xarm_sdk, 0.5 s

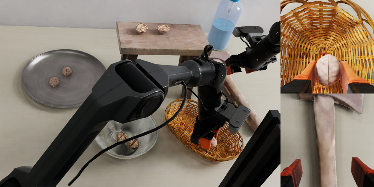R 438 -281 91, 42 7 -91, 16 -99 -1, 66. L 208 -138 32, -20 -24 -95, -74 67 -2, 31. Camera -263 201 704, 68 -18 -71, -11 -98 14
right.set_servo_cartesian([437.9, -281.0, 91.1, -179.6, -24.9, 9.0])
right.set_gripper_position(562)
left.set_servo_cartesian([207.8, -137.8, 31.7, -179.0, -18.0, -132.7])
left.set_gripper_position(266)

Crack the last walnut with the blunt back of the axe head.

right.set_servo_cartesian([438.2, -281.3, 91.3, -179.6, -25.0, 9.0])
right.set_gripper_position(563)
left.set_servo_cartesian([229.4, -129.7, 117.6, -166.8, -20.3, -119.7])
left.set_gripper_position(218)
